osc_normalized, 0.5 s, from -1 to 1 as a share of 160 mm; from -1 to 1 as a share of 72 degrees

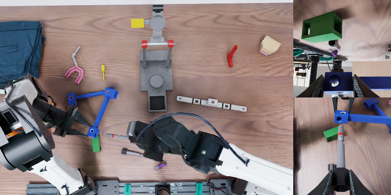R 150 88 159, 19 75 -63, 97 -24 1, 16. L 194 252 87, -28 -75 -60, 94 -33 -2, 31. Camera 22 55 891, 33 0 -94, -1 -100 0

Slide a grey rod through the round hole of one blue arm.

[-0.019, -0.036, -0.088, -0.020, 0.025, -0.011, 0.95, -0.030, -0.034, -0.022, -0.015, 0.012, 0.014, 1.00]
